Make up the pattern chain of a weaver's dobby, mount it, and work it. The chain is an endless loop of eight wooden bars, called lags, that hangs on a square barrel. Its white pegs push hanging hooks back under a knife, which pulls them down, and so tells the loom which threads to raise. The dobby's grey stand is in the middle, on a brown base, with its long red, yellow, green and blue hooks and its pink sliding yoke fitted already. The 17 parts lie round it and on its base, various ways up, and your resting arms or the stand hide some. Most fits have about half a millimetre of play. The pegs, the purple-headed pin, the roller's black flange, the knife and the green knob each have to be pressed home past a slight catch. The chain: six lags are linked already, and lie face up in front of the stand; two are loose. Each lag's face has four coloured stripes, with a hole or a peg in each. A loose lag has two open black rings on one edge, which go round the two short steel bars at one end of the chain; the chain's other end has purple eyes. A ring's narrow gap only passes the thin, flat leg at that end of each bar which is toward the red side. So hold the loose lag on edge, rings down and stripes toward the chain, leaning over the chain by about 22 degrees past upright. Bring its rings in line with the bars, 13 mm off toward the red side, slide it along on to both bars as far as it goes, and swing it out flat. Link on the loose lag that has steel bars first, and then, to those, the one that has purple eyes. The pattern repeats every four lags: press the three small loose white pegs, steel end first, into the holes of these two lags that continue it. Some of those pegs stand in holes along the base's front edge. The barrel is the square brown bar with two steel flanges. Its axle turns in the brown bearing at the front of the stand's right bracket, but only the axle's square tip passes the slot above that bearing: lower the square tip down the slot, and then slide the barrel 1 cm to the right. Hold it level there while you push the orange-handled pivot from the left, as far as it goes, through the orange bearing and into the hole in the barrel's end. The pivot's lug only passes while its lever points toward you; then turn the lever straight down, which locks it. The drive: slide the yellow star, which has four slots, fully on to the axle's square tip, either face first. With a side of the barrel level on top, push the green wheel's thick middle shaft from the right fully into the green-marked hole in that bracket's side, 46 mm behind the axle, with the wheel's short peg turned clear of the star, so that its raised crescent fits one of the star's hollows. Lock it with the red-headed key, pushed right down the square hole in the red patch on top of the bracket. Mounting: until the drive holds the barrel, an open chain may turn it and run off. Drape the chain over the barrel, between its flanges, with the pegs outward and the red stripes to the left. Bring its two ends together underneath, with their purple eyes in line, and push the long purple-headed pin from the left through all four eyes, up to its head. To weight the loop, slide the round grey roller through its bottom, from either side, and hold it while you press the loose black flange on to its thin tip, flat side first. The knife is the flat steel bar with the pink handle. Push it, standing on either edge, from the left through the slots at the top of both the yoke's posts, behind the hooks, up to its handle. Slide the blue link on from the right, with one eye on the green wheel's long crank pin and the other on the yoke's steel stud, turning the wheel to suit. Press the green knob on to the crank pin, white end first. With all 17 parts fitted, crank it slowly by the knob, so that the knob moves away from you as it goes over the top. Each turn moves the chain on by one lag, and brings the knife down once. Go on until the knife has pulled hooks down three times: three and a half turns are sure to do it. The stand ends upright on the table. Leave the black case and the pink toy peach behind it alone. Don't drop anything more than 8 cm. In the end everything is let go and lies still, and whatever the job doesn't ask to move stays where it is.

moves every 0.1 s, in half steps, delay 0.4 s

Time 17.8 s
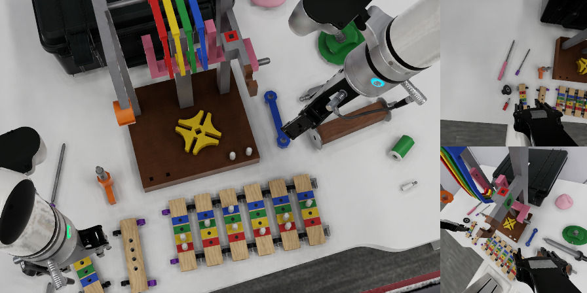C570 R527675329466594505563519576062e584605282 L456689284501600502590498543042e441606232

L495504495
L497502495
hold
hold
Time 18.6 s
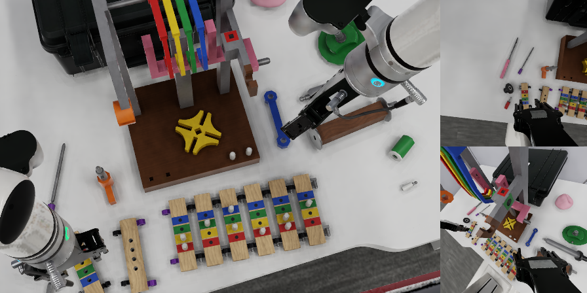C570 R527675329466594505563519576062e584605282 L455690283500600500589500545042e440605232

L502520501
L505518504
L502518501
L502518501
L502514501
L502512501
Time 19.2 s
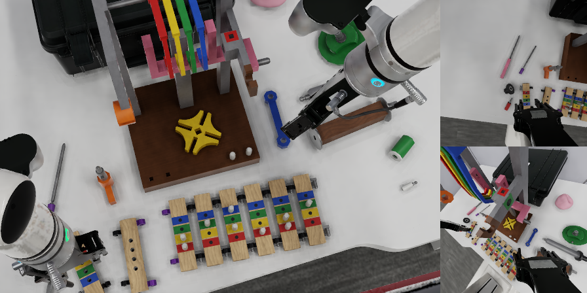C570 R527675329466594505563519576062e584605282 L455693283500600500589500546042e440605233

L502512501
L502512501e494496507
L504510501e494494507
L499508502
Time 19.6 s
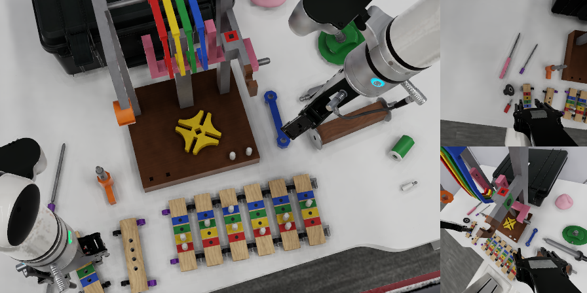C570 R527675329466594505563519576062e584605282 L454696283500600500589500546042e441606233

L499508502
L502508501
L502506501
L504504501
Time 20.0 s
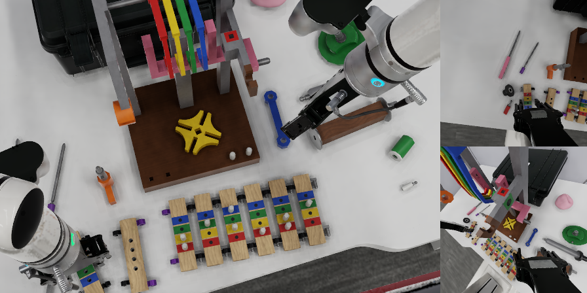C570 R527675329466594505563519576062e584605282 L455698283500600499589500546042e440605233

L502506501
L504508501
L502508501
L501506502e495494509
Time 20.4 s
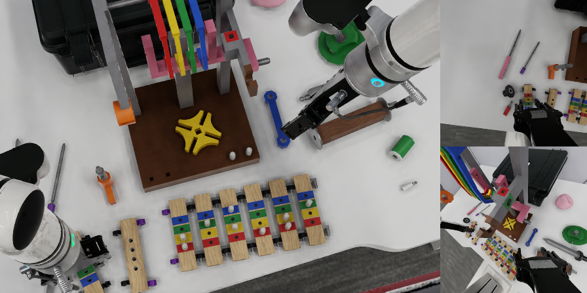C570 R527675329466594505563519576062e584605282 L454699283500600499589500546042e440605233

L501506502e493494509
L499506502
L499506502
L501506502
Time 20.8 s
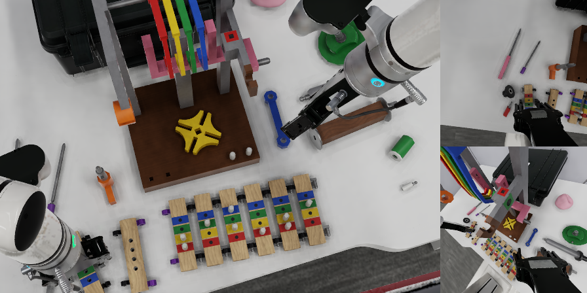C570 R527675329466594505563519576062e584605282 L455700283500600499589500546042e441605233

L503504503
L504502501
L504502501500500500469
L503502503500500500469
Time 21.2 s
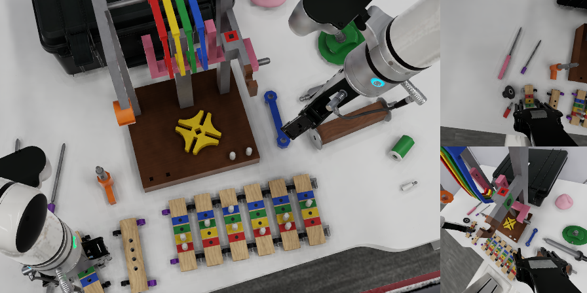C570 R527675329466594505563519576062e584605282 L454701283500600499589501546042e440605234

L504502501500500500479
L503502503500500500488
L503502503500500500488
L504502501500500500488
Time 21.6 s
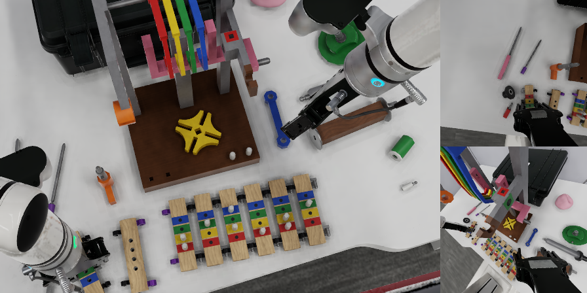C570 R527675329466594505563519576062e584605282 L454702283500600499589501546027e440605234

hold
L503502503
L503502503
hold
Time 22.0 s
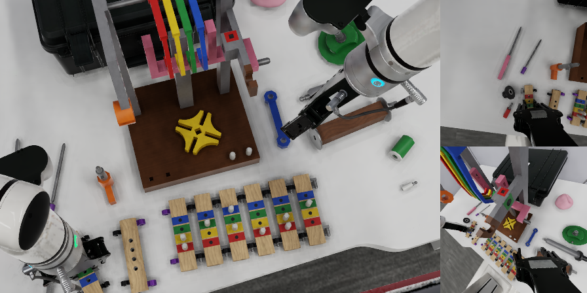C570 R527675329466594505563519576062e584605282 L454702283499600499589501546023e440605235

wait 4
L504490501
L504478501
L502470501
Re520492512 L499470502501500498490
Re523490515 L501470502
R505500504 L500470500502502501490
R503500503 L502478501
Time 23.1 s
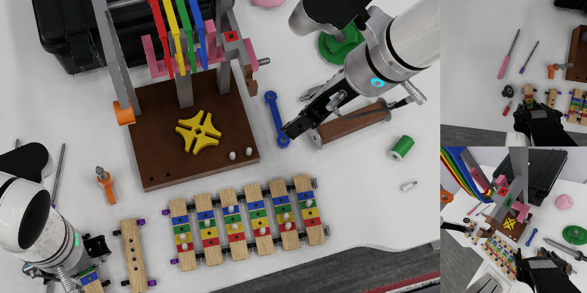C570 R527675329466594505563519576062e585605282 L455699283499600499589501546023e440604234

L510484503505514495490
Re516492511 L519486505508526492490
Re517490513 L519490505506520493490
R505498505 L521492506508522492490
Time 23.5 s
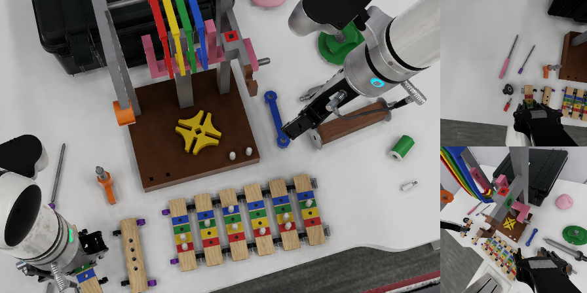C570 R527675329466594505563519576062e587604284 L455693283500600500589500545023e437603234

R501498504 L525490507511530491490
L518494503508520494490
L519494505508522494490
Re510492509 L525492507511530491490
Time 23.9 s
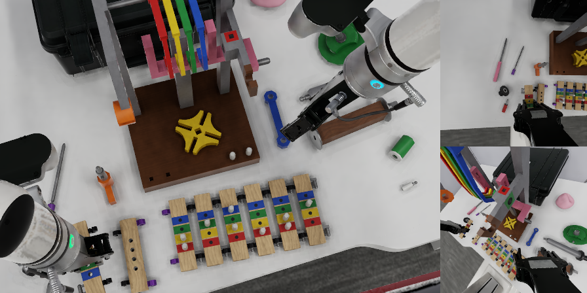C570 R527675329466594505563519576062e589603285 L458691284504600504595495531023e435603232

Re512490510 L519494505508520492490
R503498505 L517494505508520494490
R503498505 L525490507510528493490
L521492508508520494490
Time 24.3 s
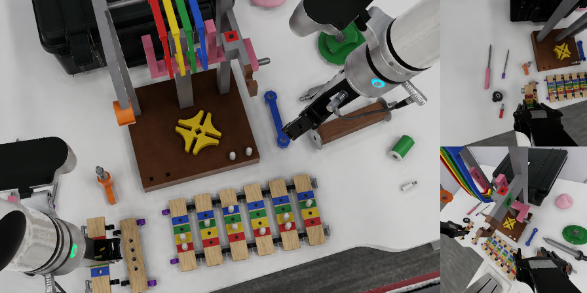C570 R527675329466594505563519575062e590602285 L463689285511599509599488511023e433602229

L519494505510520494490
L523492507516528494490
L517492505512520495490
Re509492507 L519492505512520495490
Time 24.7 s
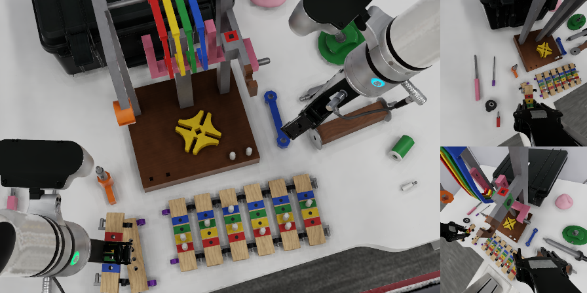C570 R527675329465594505563519576062e591601286 L467688286517598513598483493023e431601227

Re510492509 L525490507516528496490
L520494504509520496490
L519494505512520495490
L523490508516526494490
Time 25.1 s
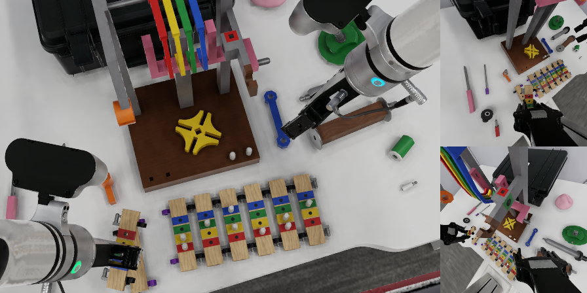C570 R527675329465594505563519576062e591601287 L471686287523596518595482475023e429600225

L517492505512518495490
L519492505511518497490
L525492507518526497490
L519492505513520497490
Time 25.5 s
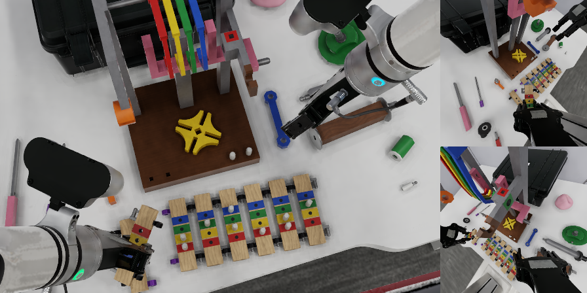C570 R527674330465594505563519576062e592600288 L475685288529593522588482457023e428599223

L517492505513518497490
L524490509519526497490
L519492505513516497490
L517494505513516497490
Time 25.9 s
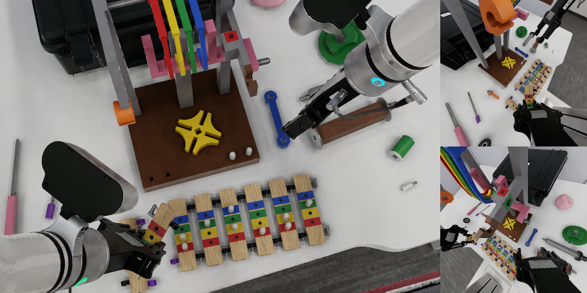C570 R527674330465594505563519576062e592600288 L479683289535590526580486441023e426598221

Re509494507 L525490507521526498490
Re509494507 L517494505515516498490
L515494504515516498490
L523490508521524500490
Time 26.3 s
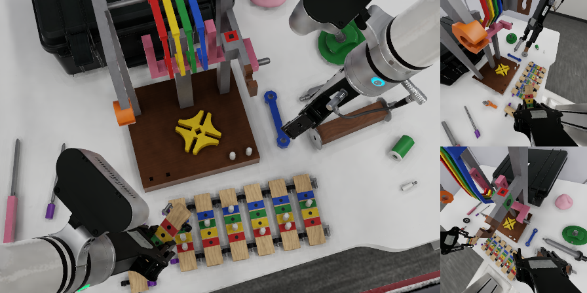C570 R527674329466594505563519576062e592600288 L483682290540587529570492429023e425597220

L517494505513514499490
L517494505515516498490
L523492507521524500490
L515494506515514500490
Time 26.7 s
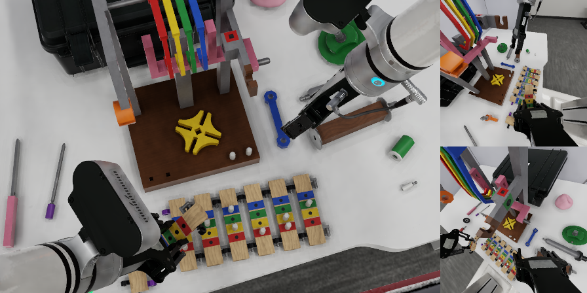C570 R527674329466594505563519576062e593599288 L487680291546582534557502418023e424596218

L517492507516514500490e505504491
L523490508525522501490
L519494505517514499490
L517494507517512499490
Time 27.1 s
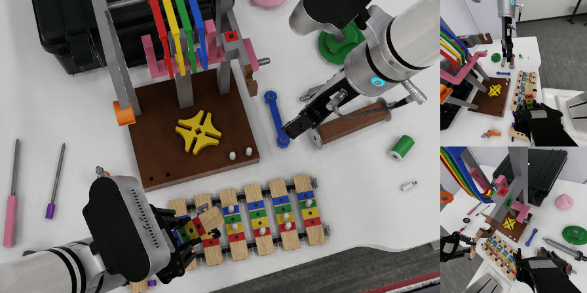C570 R527674329466594505563519576062e593599288 L491679291551578536545512411023e424596218

L523492508525520501490
L515494504515512500490
L515494506515512500490
L522490510526520503490
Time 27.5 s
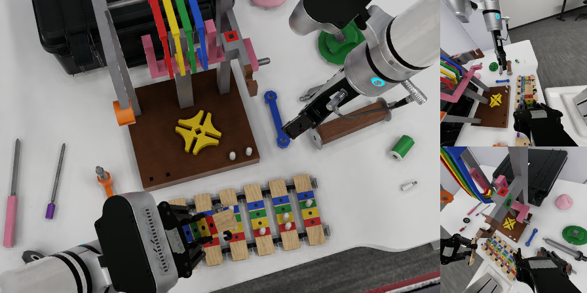C570 R527674329466594505563519576062e593599288 L495677292555573540533525409023e424596217

L517494507516512500490
R503496488494500498460 L513494504509506498490
R507492477490502497460 L511496505511506499490
R508488473488502497471 L512494508513506499490
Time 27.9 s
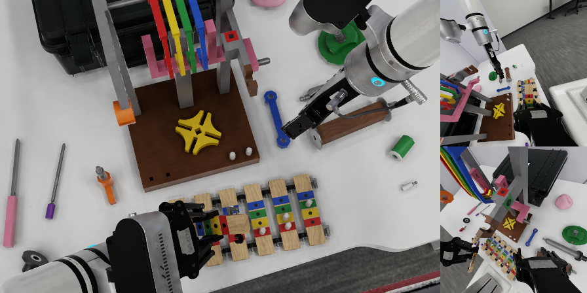C570 R527674329466594505563519576062e593599289 L499676293560567543520540410023e424596217

R508486473488500497491 L510494507513506499490
R509488476488500497500 L510494507513508499490
R507488475488500497500 L511496505510506501490
R507488475487502496500 L511496505510504501490
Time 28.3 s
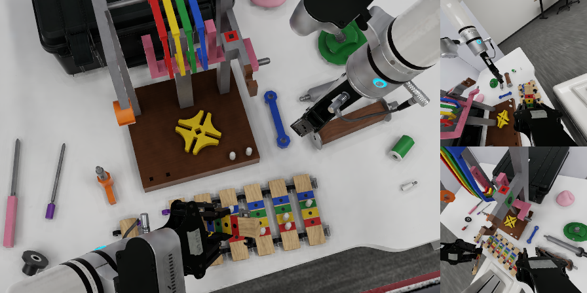C570 R528674326467594501564522574026e593599289 L502675294563564545513548413023e425597216

R507486475487502494500 L511496505512506501490
R507486475489502495500 L509496505511504499490
R506486473488500497500 L509496505508504500490
R508488473487500496500 L512496503508504500490
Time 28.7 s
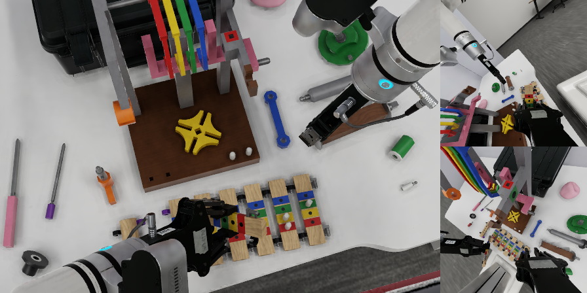C570 R529671321469595493565526572022e593598291 L504674294565560546507556418023e428599215

R504492485492500498500 L508498502506504500490
R500492484492502498500 L508498502506504500490
R498490477488502497500 L507496504510504501490
R497488472487500494500 L511494505512506501490
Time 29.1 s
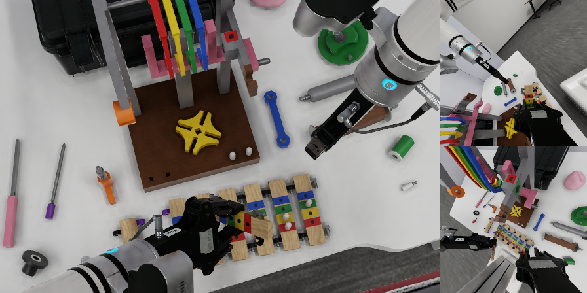C570 R531669316472595485566531568022e592597292 L506673295566557548503563422023e430601213

R494486471487500494500 L511496505510506501490
R494486469487500496500 L511496505511506499490
R495490474488500497500 L510496503509504498490
R492492477488502497500 L510496503508502500490
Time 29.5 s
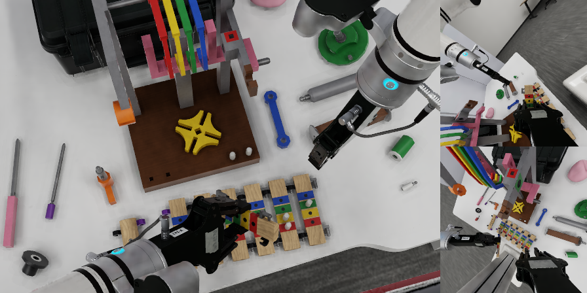C570 R531667312474594479568534565022e590596294 L508672295568555549498568427023e432602211

R486490475489502495500 L509496505510504501490
R484490475489500495500 L509496505510504501490
R486490477488498497500 L507496504508504500490
R487490480490500497500 L510496503508504500490
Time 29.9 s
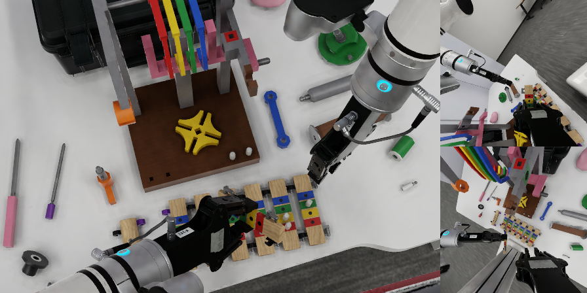C570 R531665307477593471570537562022e587594295 L510672296570551550495573432023e435604210

R488492482490500497500 L507498504506502500490
R488494482492500498500 L508498502506502500490
R492494485493500496500 L505498504506502500490
R493494488 L503498503
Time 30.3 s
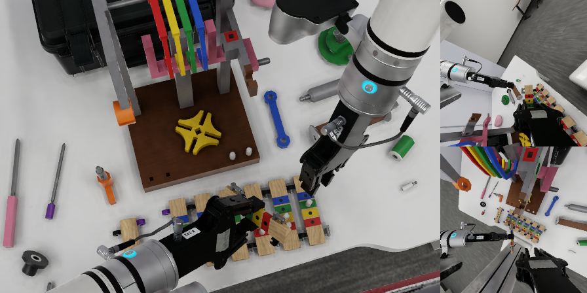C570 R528663302480591464572539558022e583593297 L511671296571548551491578438023e438606209

R494496490496500499500 L503498503502502499490
R493496490496500499500 L503498503
R493496490494500498500 L503498503504502499490
R493496490e495490509 L505496504
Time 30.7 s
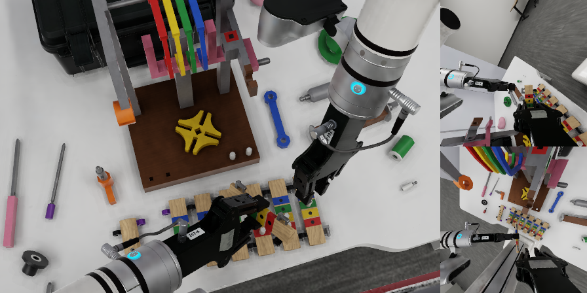C570 R526662299482590459573540556022e580592298 L513671297572546552489581442023e440607209

R494496490496500499500e498490508 L504498501502500501490
R495496495 L504498501502502501490
R495496495496500499500 L503498503
R496498493 L503498503502500499490
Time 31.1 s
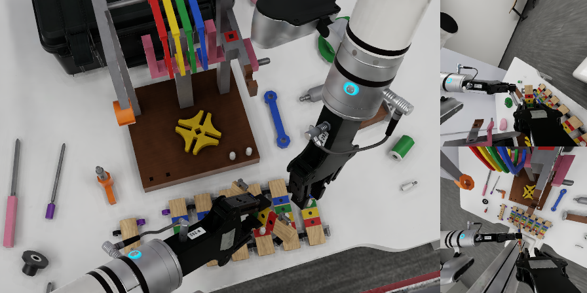C570 R525661298482588457573541554022e578591298 L513670297573545552488583445023e441607209

R496498493496500499500 L503498503504500499490
R496498493
R496496493 L501498502502500501490
R496496493496498499500 L503498503
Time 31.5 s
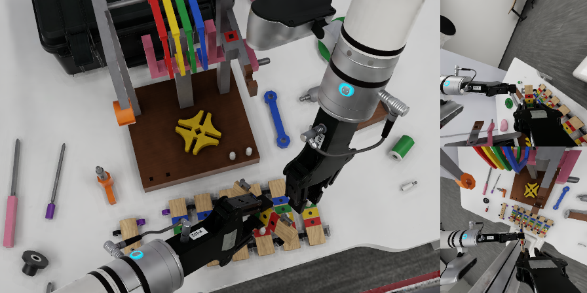C570 R524660296483588455574542553022e578590299 L514670297573545551487583446023e441607209

R496498493 L503498503502502499490
R495498495 L503498503
R496498493498500499500 L503498503502500501490
R496496493496500499500 L503498503
